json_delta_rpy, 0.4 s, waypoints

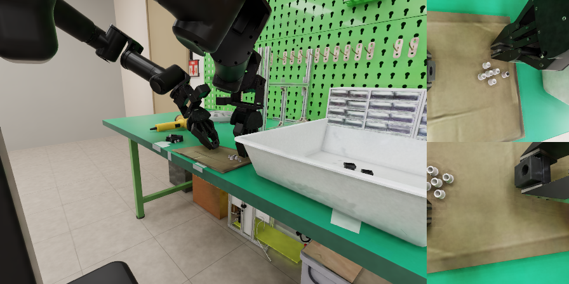R 500 -187 26, 0 5 -100, 100 0 0, 8. L 466 -67 33, 14 -67 -73, -98 -2 -18, 24. Camera -11 -660 255, 60 75 -27, 78 -63 0

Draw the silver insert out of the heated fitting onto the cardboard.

{"right": {"position": {"x": -0.1, "y": 0.7, "z": -2.2}, "rotation": {"roll": 0.2, "pitch": -0.4, "yaw": 0.5}, "grip": 0.21}, "left": {"position": {"x": -2.5, "y": -1.0, "z": -2.5}, "rotation": {"roll": -0.5, "pitch": 0.5, "yaw": -0.5}, "grip": 0.35}}
